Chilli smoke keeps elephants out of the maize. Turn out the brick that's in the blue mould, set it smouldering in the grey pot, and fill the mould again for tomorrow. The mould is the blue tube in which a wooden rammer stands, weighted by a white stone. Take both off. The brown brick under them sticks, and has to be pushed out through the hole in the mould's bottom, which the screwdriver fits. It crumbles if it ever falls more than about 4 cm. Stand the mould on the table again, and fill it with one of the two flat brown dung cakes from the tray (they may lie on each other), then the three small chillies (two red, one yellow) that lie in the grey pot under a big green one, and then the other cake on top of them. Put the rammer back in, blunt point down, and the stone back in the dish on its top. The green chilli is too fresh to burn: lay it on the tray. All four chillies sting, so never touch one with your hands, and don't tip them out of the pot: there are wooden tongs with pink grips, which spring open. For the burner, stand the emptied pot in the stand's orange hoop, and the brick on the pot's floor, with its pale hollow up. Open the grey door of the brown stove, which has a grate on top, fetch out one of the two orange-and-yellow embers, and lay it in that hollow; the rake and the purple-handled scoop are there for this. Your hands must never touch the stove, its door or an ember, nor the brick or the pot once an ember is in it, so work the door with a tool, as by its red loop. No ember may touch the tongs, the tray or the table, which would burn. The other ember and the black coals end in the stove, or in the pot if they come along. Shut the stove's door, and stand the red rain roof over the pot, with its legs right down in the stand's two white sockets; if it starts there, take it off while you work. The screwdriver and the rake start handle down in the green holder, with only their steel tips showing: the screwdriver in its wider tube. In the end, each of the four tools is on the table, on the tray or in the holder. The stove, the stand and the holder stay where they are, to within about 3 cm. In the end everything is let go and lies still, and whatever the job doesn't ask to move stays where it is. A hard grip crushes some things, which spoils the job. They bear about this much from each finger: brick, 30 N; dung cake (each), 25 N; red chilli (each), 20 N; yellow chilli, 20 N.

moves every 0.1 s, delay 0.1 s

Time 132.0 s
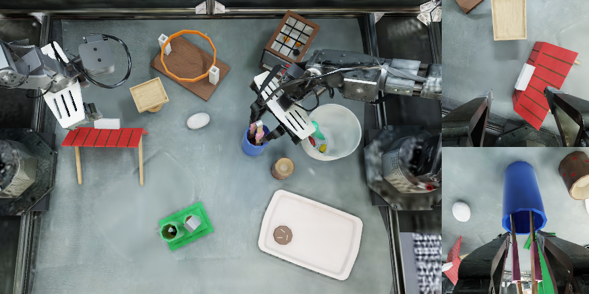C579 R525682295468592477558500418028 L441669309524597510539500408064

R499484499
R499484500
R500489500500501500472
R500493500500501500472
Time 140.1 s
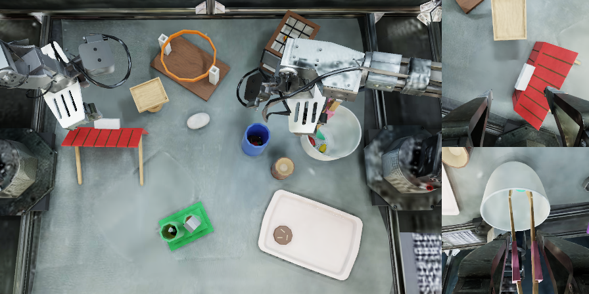C579 R558668302544589491519501598028 L441669309524597510539500408064

hold
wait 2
R500500500500500500495
R500500500500500500495
R500500500500500500495
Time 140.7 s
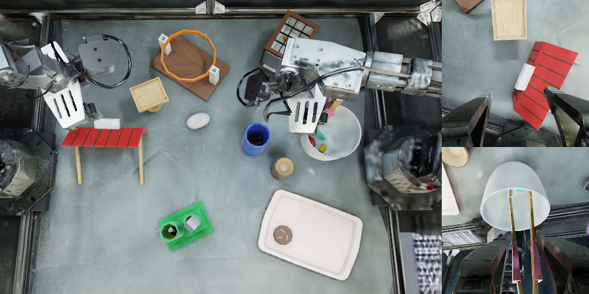C579 R558668302544589491519501598026 L441669309524597510539500408064

hold
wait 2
R500502500
R500504500
R500506500
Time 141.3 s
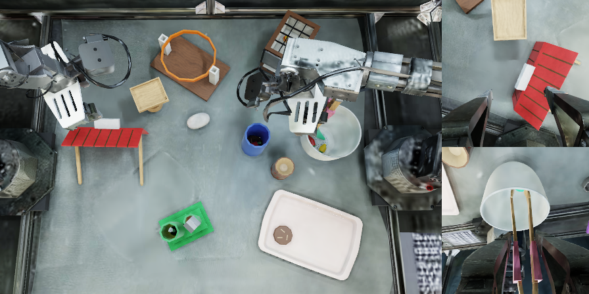C579 R557668302543590491519501598024 L441669309524597510539500408064

R500508500
R501507500
R502506499
R503506499
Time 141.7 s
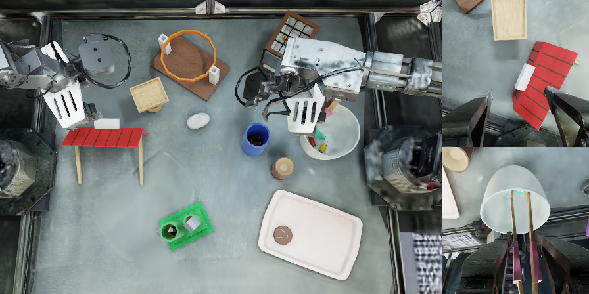C579 R557669303542590491519500598024 L441669309524597510539500408064

R504505499
R502505499499500498476
R502504500500500498476
R501502500500500499482
